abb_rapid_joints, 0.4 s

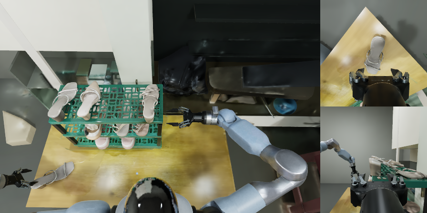R joints -131 -30 82 93 99 24 -60, 460 -58 484, 0 100 0, 100 0 1, 69. L joints 38 14 45 -59 120 24 -61, 212 719 173, 29 -28 -92, 72 69 2, 84. Camera 22 -17 1361, 49 0 -87, 1 -100 1
T_ROB_R: MoveAbsJ [-130.9,-30.3,82.0,93.2,98.6,23.5,-60.2], vmax, fine, tool0;
T_ROB_R: g_MoveTo 68.8;
T_ROB_L: MoveAbsJ [38.1,13.8,44.8,-59.0,120.2,24.5,-60.6], vmax, fine, tool0;
T_ROB_L: g_MoveTo 83.8;

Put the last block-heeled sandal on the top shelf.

T_ROB_R: g_MoveTo 69.9;
T_ROB_L: MoveAbsJ [39.6,5.8,42.7,-48.8,127.5,29.3,-63.2], vmax, fine, tool0;
T_ROB_L: g_MoveTo 84.3;
